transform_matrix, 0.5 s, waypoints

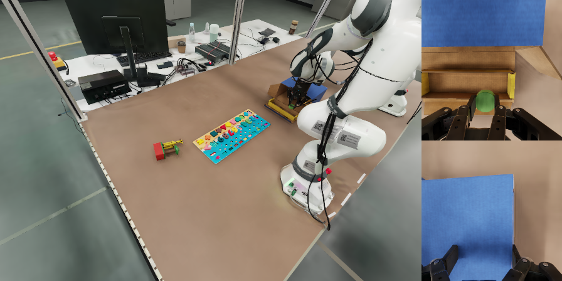R 366 -85 117, -1 23 -97, 4 -97 -23, 80. L 304 162 85, 0 0 -100, -100 -4 0, 32. Camera -58 1153 752, 48 -46 -75, -63 -77 8
right matrix: 0.999 0.038 -0.010 0.366 0.040 -0.973 0.226 -0.085 -0.002 -0.226 -0.974 0.117; gripper: 0.080
left matrix: 0.039 -0.999 0.002 0.304 -0.999 -0.039 0.001 0.162 -0.001 -0.002 -1.000 0.085; gripper: 0.032

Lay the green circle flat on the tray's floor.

right matrix: 0.999 0.039 -0.015 0.365 0.042 -0.974 0.223 -0.086 -0.006 -0.224 -0.975 0.112
left matrix: 0.041 -0.999 0.001 0.300 -0.999 -0.041 -0.001 0.153 0.001 -0.001 -1.000 0.086; gripper: 0.000
